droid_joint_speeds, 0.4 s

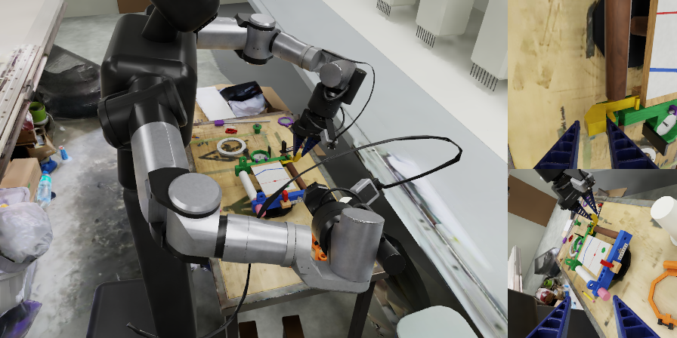R joints -25 -82 21 -73 -150 90 -132, 331 -287 262, 9 92 -38, 51 -37 -78, 39. L joints -86 31 -72 -55 100 94 126, 378 85 113, -35 -8 -93, -91 -19 36, 26. Camera 113 -981 905, 9 78 -62, 99 -12 0

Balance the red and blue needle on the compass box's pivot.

[0.00, 0.00, 0.00, 0.00, 0.00, 0.00, 0.00, 0.61, -0.08, 0.00, 0.03, 0.08, 0.03, 0.09, 0.04, 0.75]
